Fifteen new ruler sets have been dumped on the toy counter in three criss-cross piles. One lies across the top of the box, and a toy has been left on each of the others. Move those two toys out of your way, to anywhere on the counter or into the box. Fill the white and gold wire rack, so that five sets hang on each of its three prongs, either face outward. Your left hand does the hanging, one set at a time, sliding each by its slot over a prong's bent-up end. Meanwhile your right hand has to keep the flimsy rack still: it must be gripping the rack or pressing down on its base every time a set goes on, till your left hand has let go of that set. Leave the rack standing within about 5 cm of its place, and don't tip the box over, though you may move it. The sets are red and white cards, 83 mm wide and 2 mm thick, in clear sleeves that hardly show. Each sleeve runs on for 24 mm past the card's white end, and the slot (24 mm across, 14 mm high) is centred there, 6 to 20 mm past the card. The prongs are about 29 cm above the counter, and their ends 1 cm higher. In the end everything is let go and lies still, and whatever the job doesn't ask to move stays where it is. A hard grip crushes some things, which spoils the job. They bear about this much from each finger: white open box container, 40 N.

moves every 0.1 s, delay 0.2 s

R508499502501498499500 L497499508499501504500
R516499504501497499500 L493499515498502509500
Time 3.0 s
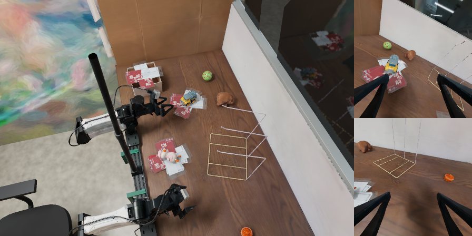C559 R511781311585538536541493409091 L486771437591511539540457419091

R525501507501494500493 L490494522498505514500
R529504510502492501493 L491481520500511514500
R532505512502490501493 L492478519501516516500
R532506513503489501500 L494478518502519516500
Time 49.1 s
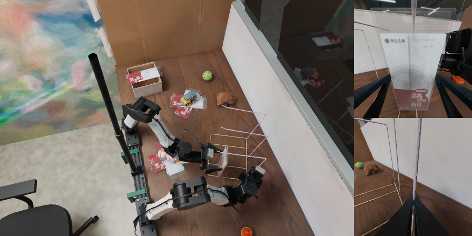C559 R593779346561516578578502438003 L549767349599502486486500401090

L490502501
L482502502
L468502505
L459499508
L457490516499498503500
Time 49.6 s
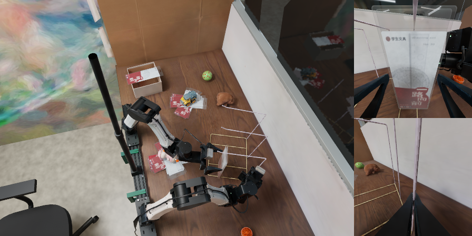C559 R593779346561516578578502438003 L546770351599504486486501401091

L461487527499496506500
L465487537498495508500
L467489539497495508500
L469492539497495508500
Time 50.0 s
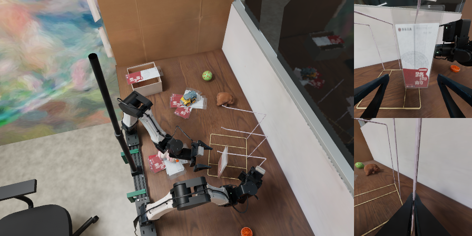C559 R593779346561516578578502438003 L535770355598512486486503401091

L471494541497494509500
L473496542498494509500
L473496541497495508500
L473497540497496508500
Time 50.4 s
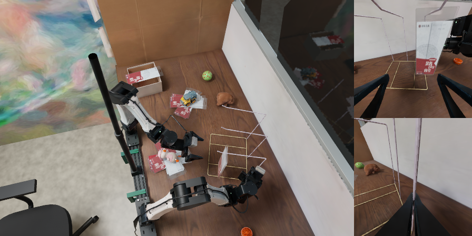C559 R593779346561516578578502438003 L526768367597524491490503401091

L473499539497497508500
L474499538497497508500
L474501537497498509500
L475502537497498509500
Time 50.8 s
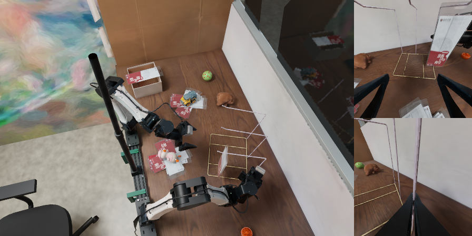C559 R593779346561516578578502438003 L518767381593536497496502400091

L475503536497498509500
L476504534497499509500
L476503533497499509500
L477500532498500508500
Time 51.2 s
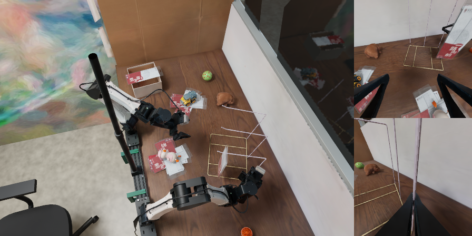C559 R593779346561516578578502438003 L509768396587549502502501400091

L479496530498501507500
L481492529498502506500
L482490529499502505500
L482490528499503505500
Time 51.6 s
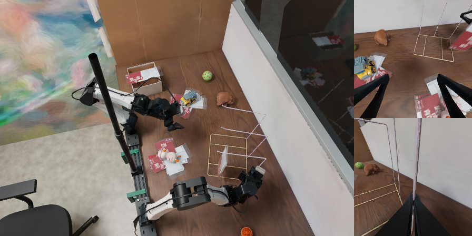C559 R593779346561516578578502438003 L501771411579561507509499400091

L482491528499504505500
L483491528500505505500
L483491527500506505500
L484492527500506506500
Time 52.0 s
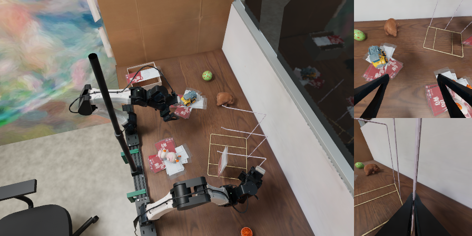C559 R593779346561516578578502438003 L495770422572569509514498401091

L485494527500506506500
L485494528501506506500
L485496528501506506500
L485496530502506506500
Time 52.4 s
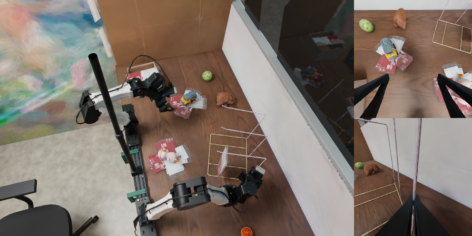C559 R593779346561516578578502438003 L487770436562578508519496402091

L485495531502506506500
L485495532502506507500
L485496533502506507500
L484497534502505507500
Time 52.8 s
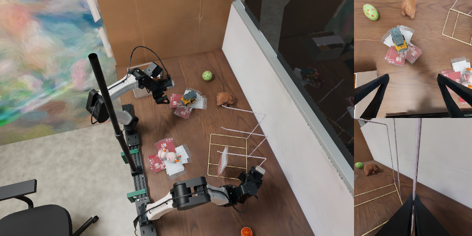C559 R593779346561516578578502438003 L480770448553585507521494402091

L483498534502504507500
L483498534502504508500
L483499535502503509500
L481500537502502510500
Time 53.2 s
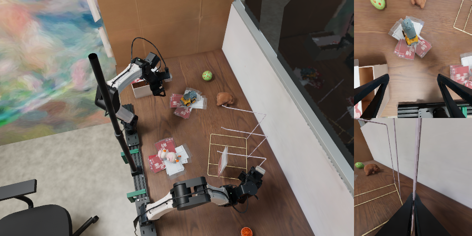C559 R593779346561516578578502438003 L475770459545589505522494403091

L479502537502501511500
L478503538501501512500
L477503538501501512500
L477504538500500513500
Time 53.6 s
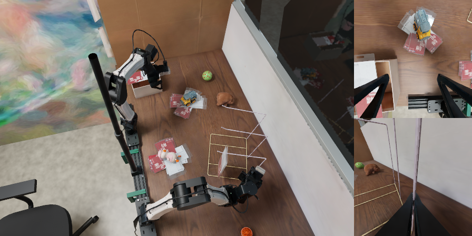C559 R593779346561516578578502438003 L469771474535594504524495403091

L476504537500500513500
L476506537500500513500
L475506537500499514500
L474508536499499515500
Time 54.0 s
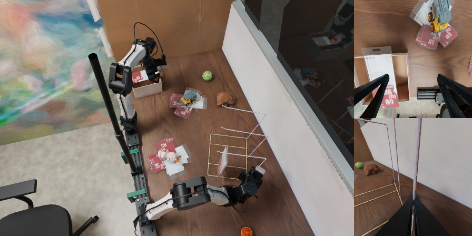C559 R593779346561516578578502438003 L463772485525597502527495404091

L475508535498499515500
L481506523499500511500
L483507520500500510500
L484506517499500509500
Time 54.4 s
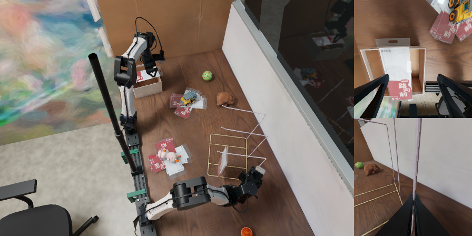C559 R593779346561516578578502438003 L457775497512599499530495405091

L484507518499499509500
L486508513499499508500
L489508507499500506500
L491508503500501504500
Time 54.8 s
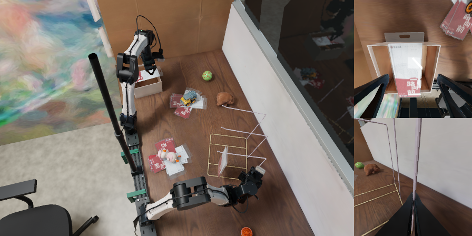C559 R593779346561516578578502438003 L453777504505600498532497405091

L493509501500501503500
L493511499
L494514496498501503500
L493515494497501503500
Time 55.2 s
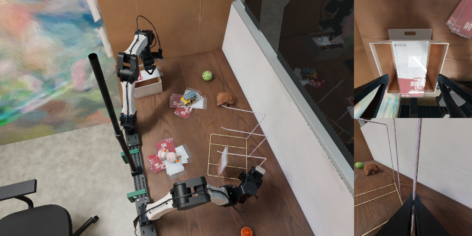C559 R593779346561516578578502438003 L452779506502600499532499405091

L493515495498501502500
L494513495498501502500
L494509494498501502500
L496506494498501502500
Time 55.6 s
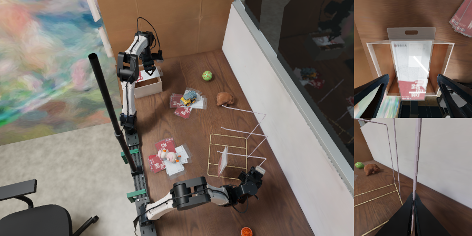C559 R593779346561516578578502438003 L451782506502600499532498405091

L496506494498501502500
L496505494
L496505494
L496503496
L497501498
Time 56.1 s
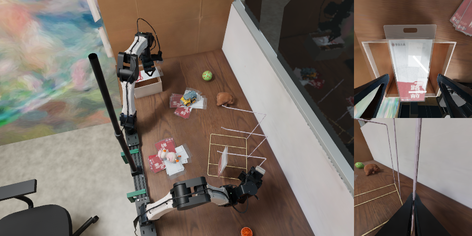C559 R593779346561516578578502438003 L450783505501600497532497405091

hold
hold
L500498500
L500498500
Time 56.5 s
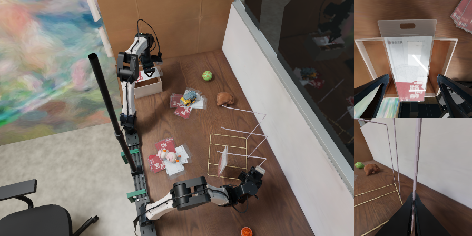C559 R593779346561516578578502438003 L450784504500600496531497405091

L500498500
L500498500
L500498500
L500498500
L500498500
L500498500
L497503501
L495507502501499500500
L493509502
L494507501500499500500
L497507501
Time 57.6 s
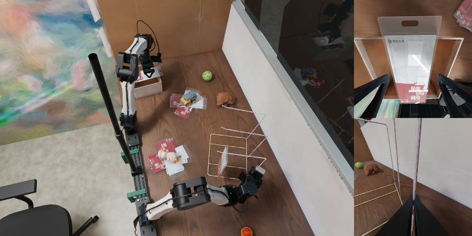C559 R593779346561516578578502438003 L449786505500600497532497405091

L499508500
L500506499
L500506499
L501507500
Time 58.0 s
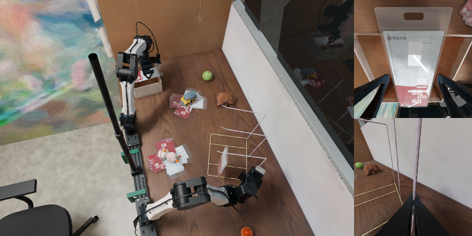C559 R593779346561516578578502438003 L447789505500600498533498406091

L501506499
L500504499
L500502499
hold
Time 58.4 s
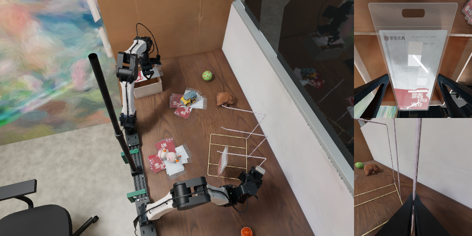C559 R593779346561516578578502438003 L447790505500600498533498406091

hold
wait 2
L501500500499500500483
L501500500499500500483
L501500500500500500491
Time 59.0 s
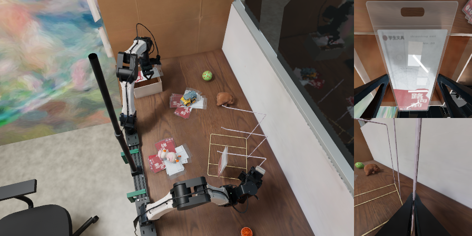C559 R593779346561516578578502438003 L447791505500600497533498406083

L501500501500500500491
L501492500500500500491
L501484501
L501471502
L503462504
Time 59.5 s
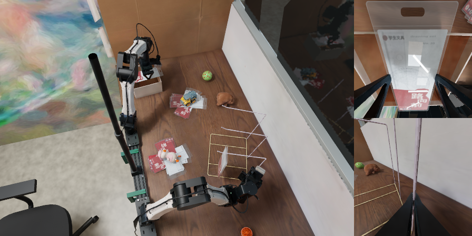C559 R593779346561516578578502438003 L447790504500600496533496406082

L507462495504501496490
L511465485505503494490
L516465474505504491490
L520468466504505489490
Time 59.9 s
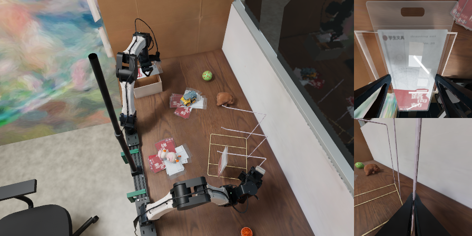C559 R593779346561516578578502438003 L447780503501600497533497406082

L523475462503506488490
L526480460501506488490
L527482460501506487490
L528483461501505487490
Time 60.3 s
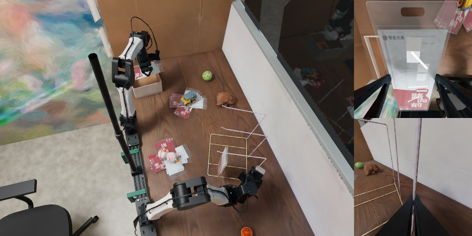C559 R593779346561516578578502438003 L451770492510599502529500404082

L528485460501504486490
L529486459501504486490
L529487460501503485490
L530488460501503485490
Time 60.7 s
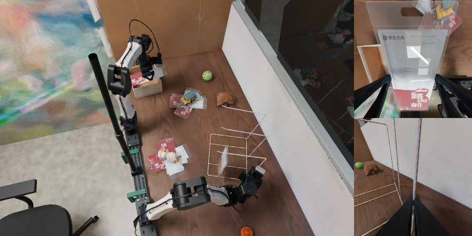C559 R593779346561516578578502438003 L457766481519598504523499403082

L530489460500503485490
L530490459499502485490
L529490459498502485490
L529491459498502485490
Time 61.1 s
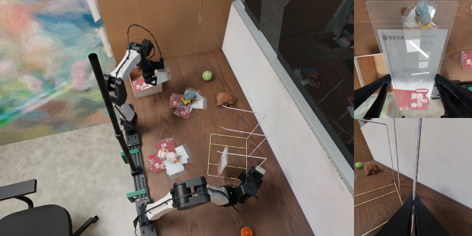C559 R593779346561516578578502438003 L464762469531595507519501402082

L529492459498502485490
L528493458497501486490
L527493457496501486490
L526494458496500486490
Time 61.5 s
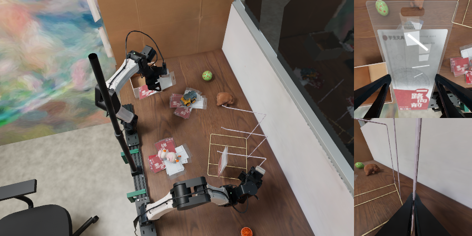C559 R593779346561516578578502438003 L473759455546588509514503401082

L525495458495500487490
L524496458494500488490
L523497459494500488490
L522498460495499489490
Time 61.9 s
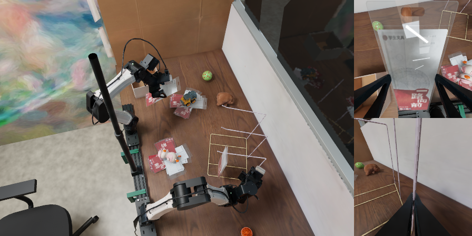C559 R593779346561516578578502438003 L482756442559580508509503400082

L520499462495498490490
L519500464495497491490
L519502466495496492490
L519503467496495492490
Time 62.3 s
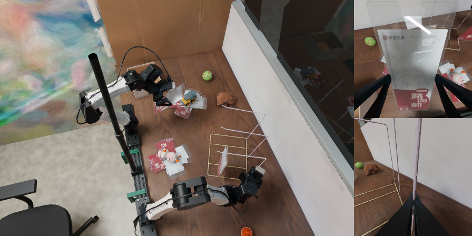C559 R593779346561516578578502438003 L490754427571570503502502400082

L518503468497495492490
L518503470497494492490
L518503472498494491490
L519504472498494491490
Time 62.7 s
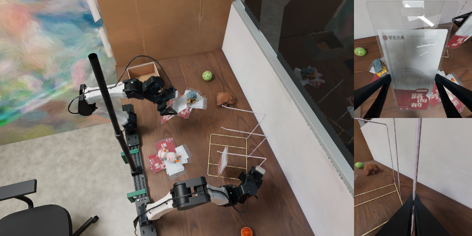C559 R593779346561516578578502438003 L497753413579561498497500400082

L519505472499494491490
L520506472499495492490
L520509472500495492490
L519509471500496492490
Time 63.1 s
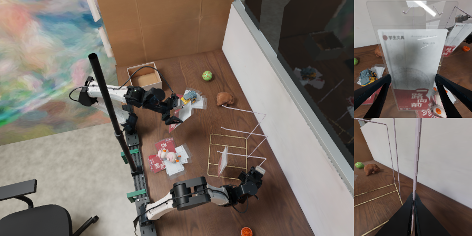C559 R593779346561516578578502438003 L504752400587549496495499400082

L519510470500496492490
L519511470501497492490
L518513470501497492490
L517515469501498492490
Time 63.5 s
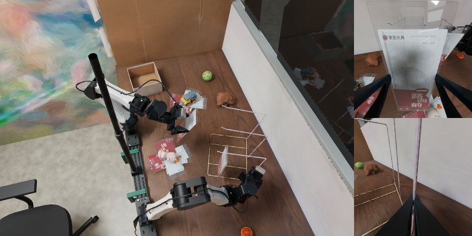C559 R593779346561516578578502438003 L510752389592539494494499400082

L516517468501499492490
L516519468502499493490
L515522467503500493490
L515522466504500493490
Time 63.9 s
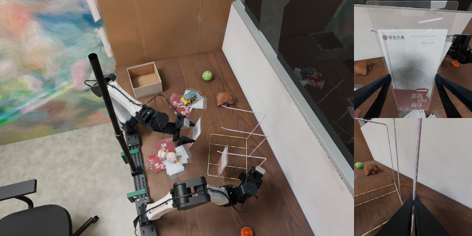C559 R593779346561516578578502438003 L518753375597523491492496400082

L514524466504501493490
L514524468505501493490
L509521479505501497490
L507520481505501498490
